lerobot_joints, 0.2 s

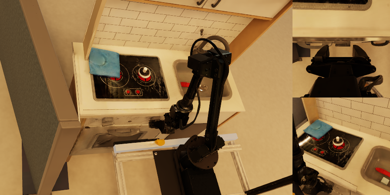R joints 21 33 72 16 -39 -174, 168 28 33, 39 -5 -92, 2 -100 7, 54. Camera -213 495 916, 44 -40 -80, -17 -92 36
{"j1.pos": 20.8, "j2.pos": 33.5, "j3.pos": 71.7, "j4.pos": 16.0, "j5.pos": -39.3, "j6.pos": -173.9, "grip.pos": 97}

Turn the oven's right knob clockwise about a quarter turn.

{"j1.pos": 18.4, "j2.pos": 39.3, "j3.pos": 67.6, "j4.pos": 13.3, "j5.pos": -40.8, "j6.pos": -174.0, "grip.pos": 100}
